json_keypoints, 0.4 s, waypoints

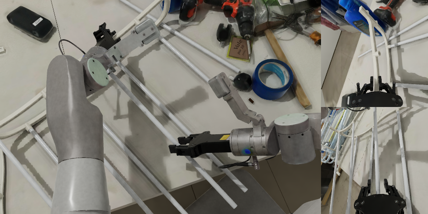R 321 25 82, 62 53 -57, 13 -79 -60, 37. L 641 -27 108, 54 -61 -58, -76 -6 -65, 14. Camera 191 195 800, 30 -25 -92, -64 -76 0
{"right": {"points": [246.3, -38.8, 150.9, 317.2, 47.8, 99.1, 324.3, 2.8, 64.9]}, "left": {"points": [575.9, 45.8, 177.6, 628.0, -27.8, 96.7, 653.5, -26.0, 118.4]}}

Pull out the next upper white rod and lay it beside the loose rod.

{"right": {"points": [242.7, -37.2, 148.0, 315.9, 34.8, 85.0, 318.4, 19.0, 73.0]}, "left": {"points": [575.8, 45.7, 177.4, 633.1, -27.5, 101.0, 648.3, -26.4, 113.9]}}
